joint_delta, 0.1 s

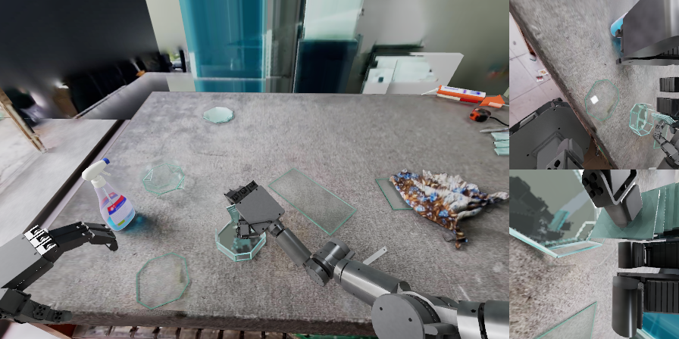R joints -65 123 -85 21 132 -52 -8, 519 47 82, 36 30 -88, -89 -16 -42, 0, tips -62 -90 110, -63 -102 126, -32 -96 100, -6 -90 64. L joints -55 -91 -161 126 -126 -89 -113, 268 372 196, -7 -35 -93, 99 -16 -2, 123, tips -61 49 146, -92 187 127, -70 213 122, -11 105 32. Torso joints 67. Base. Camera 58 1 709, 72 0 -69, 0 -100 -1

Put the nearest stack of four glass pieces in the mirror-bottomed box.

R500500499500501500500500t500500500m500500500r500500499 L500501498502499501498501t500500500i500500500m500500500r500500500 T498 B500500500
